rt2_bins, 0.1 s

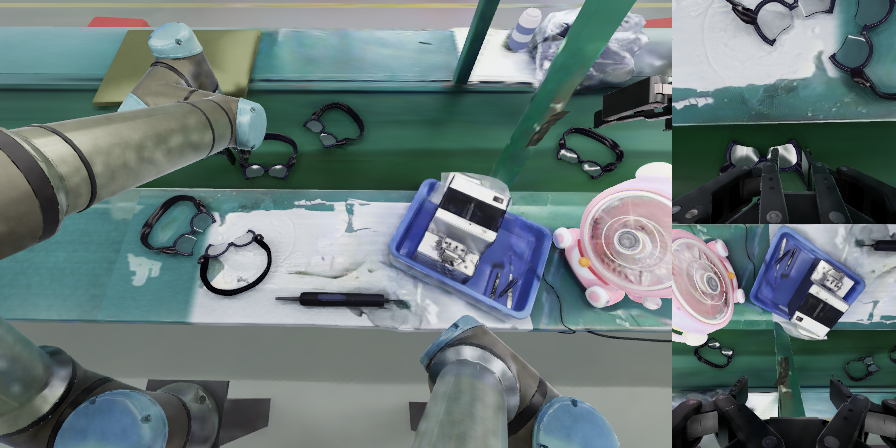R 373 -371 423, 48 -1 -88, 1 100 0, 87. L 574 256 91, 1 -8 -100, 5 100 -8, 28. Camera 53 2 741, 46 1 -89, 1 -100 -1

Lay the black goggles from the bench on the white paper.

0 128 128 128 128 128 128 2 109 116 127 149 129 139 175
